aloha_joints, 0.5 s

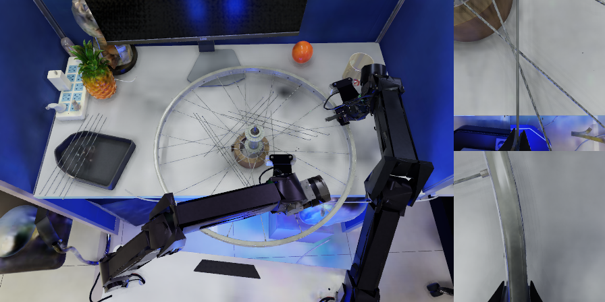R joints -3 136 125 -63 -9 -28, 530 -303 53, 25 13 -96, 45 -90 -1, 13. L joints -67 132 118 -66 -27 -70, 271 -109 73, 44 4 -90, 11 -99 1, 1. Camera 12 -14 886, 40 7 -91, 11 -99 -2
[-1.173, 2.302, 2.057, -1.157, -0.478, -1.218, 0.01, -0.052, 2.372, 2.182, -1.091, -0.164, -0.494, 0.14]

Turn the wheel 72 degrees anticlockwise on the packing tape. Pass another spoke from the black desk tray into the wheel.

[-1.164, 2.307, 2.042, -1.135, -0.511, -1.200, 0.00, -0.052, 2.372, 2.182, -1.091, -0.164, -0.494, 0.00]
